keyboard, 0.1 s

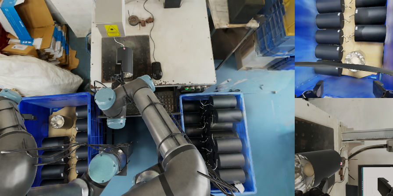R -133 818 333, -1 34 94, -1 -94 34, 87. L -643 937 79, 26 96 4, -96 26 -12, 87. Camera 1004, 0 98 21, 100 0 0

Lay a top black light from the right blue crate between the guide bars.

esc
